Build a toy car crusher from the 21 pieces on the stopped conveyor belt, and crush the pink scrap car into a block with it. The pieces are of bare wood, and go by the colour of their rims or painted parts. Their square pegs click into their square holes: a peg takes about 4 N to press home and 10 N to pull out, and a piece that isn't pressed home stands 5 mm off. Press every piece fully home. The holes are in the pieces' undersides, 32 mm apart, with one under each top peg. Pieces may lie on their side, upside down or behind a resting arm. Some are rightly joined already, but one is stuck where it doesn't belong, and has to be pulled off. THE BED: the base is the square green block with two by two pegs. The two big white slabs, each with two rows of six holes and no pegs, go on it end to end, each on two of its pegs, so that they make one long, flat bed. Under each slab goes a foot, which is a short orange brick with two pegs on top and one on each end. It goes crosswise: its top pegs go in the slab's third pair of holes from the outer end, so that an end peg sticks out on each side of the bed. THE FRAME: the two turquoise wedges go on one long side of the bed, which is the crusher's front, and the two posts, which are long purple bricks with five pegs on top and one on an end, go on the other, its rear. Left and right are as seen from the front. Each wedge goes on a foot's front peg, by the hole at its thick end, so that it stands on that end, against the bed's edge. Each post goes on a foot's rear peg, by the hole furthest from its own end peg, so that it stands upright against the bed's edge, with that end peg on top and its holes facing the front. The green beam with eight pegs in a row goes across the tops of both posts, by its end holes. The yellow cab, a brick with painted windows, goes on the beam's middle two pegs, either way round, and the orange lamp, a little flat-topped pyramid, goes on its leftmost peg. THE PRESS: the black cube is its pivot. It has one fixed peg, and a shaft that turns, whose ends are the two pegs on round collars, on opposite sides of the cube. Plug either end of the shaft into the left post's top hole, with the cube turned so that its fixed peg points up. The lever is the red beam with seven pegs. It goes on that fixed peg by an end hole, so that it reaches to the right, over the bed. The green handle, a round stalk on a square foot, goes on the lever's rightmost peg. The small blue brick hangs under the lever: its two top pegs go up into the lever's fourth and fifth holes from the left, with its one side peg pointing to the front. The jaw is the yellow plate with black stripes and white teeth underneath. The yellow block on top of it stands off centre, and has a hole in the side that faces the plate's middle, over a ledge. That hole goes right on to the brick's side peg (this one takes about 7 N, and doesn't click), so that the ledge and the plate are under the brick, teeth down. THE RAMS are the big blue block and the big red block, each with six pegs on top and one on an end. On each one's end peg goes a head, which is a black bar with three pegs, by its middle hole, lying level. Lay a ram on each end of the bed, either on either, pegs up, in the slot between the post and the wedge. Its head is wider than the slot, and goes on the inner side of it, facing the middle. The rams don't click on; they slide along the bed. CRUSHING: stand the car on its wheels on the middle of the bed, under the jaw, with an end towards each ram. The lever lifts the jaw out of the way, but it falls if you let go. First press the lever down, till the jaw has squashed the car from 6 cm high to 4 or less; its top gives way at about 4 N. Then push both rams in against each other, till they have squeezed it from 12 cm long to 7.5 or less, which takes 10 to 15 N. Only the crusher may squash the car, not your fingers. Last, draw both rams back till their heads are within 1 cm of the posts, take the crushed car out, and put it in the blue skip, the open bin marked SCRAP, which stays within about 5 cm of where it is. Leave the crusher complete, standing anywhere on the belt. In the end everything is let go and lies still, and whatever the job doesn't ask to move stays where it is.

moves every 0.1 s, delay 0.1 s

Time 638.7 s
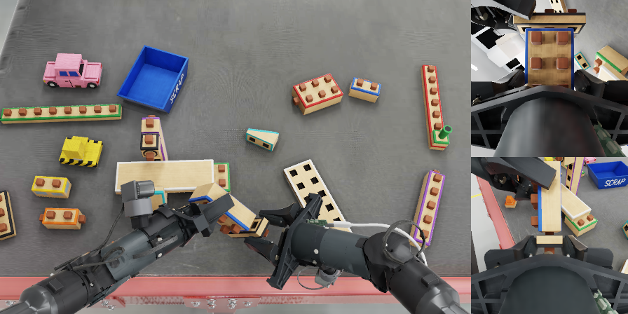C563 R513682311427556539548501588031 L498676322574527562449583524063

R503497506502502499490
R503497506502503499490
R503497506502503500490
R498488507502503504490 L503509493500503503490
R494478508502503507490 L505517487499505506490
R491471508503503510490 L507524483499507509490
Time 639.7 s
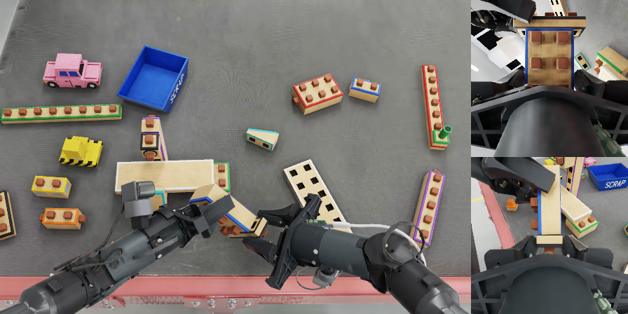C563 R512682311426555539548502588031 L498676322574528561449583524063

R488460509503502513490 L507535478498509513490
R488460509503502513490 L507535478498509513490
R488460510503503513490 L507536478498509513490
R492469509503503510490 L506528483498507510490
R495476509503503507490 L505521488499505507490
R497481509503503505490 L504517490499504505490
R497482509503503504490 L504516491499503505490
R499485508503503503490 L503513493499502504490
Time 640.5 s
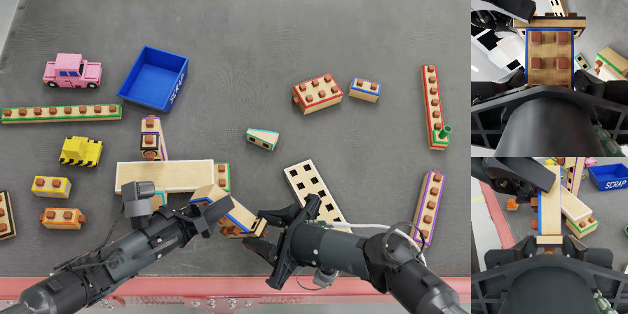C563 R512682311426555539548502588031 L498676322574528561449583524063

R500488508502503502490 L502511495500502503490
R501491508502503501490 L502508496500501502490
R502493508502503500490 L501506498500501501490
R504495508502503499490 L501504499500501501490
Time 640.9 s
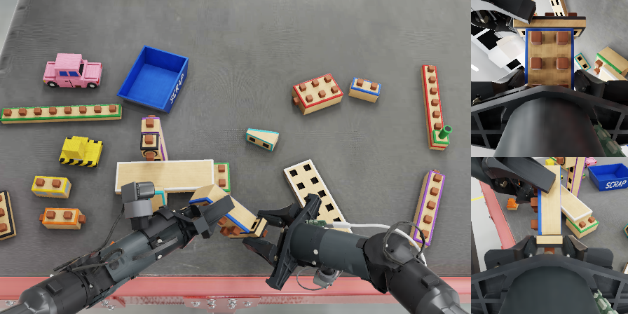C563 R512682311426555539547502588031 L498676321574527561449583524063

R505498507502503498490 L500502501500500500490
R505500507502503498490 L500500502500499499490
R505500507502503498490
R505499507502503498490
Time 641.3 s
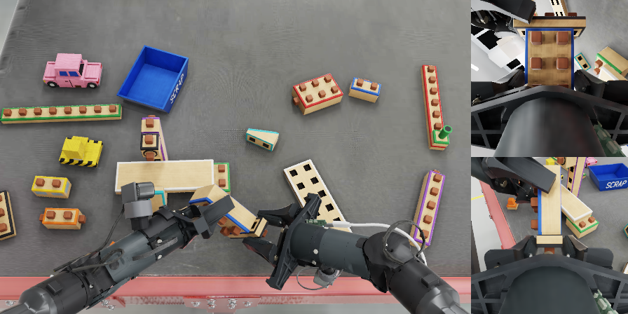C563 R512682311426555539547501588031 L498676321574527561450583524063

R505499507502503499490
R505499507502503499490
R504500506502503499490
R504500506502503499490
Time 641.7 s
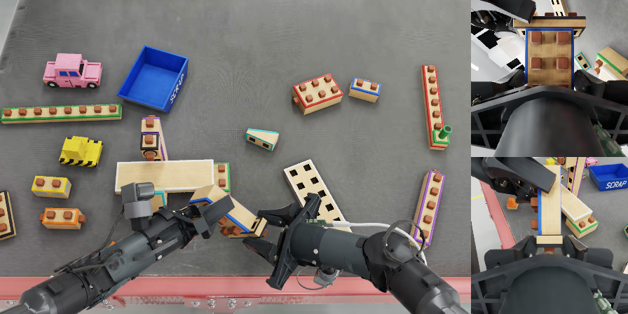C563 R512682311426555539547501588031 L498676321574527562450583525063

R504500506502503499490
R504500506501503499490
R504500506501503499490
R504500506501503499490
